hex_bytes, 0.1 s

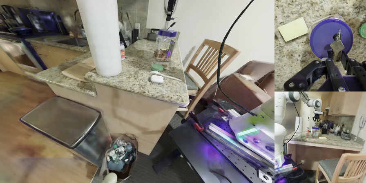R 184 5 661, 0 100 -2, -37 -2 -93, 23. Camera 239, 4 67 75, 100 -6 0

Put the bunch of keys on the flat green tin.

7DB89A79A800800800FFF
